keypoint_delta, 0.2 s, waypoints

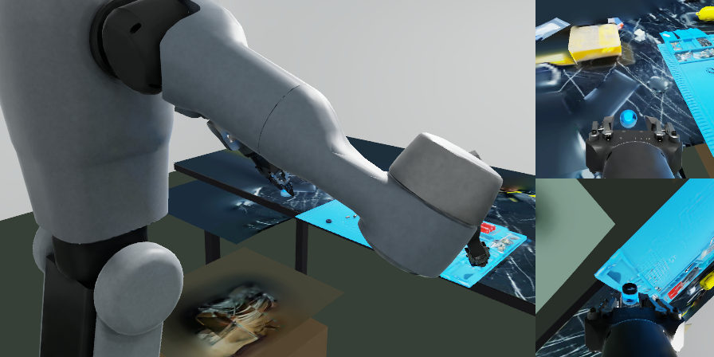R 424 473 868, 49 73 48, -13 -49 86, 31. L 53 497 1303, 50 81 32, 53 0 -85, 58. Camera 511, 0 33 94, 100 0 0

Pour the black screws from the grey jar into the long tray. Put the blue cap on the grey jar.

R481510501517477517517496484 L500500500498500504503500496
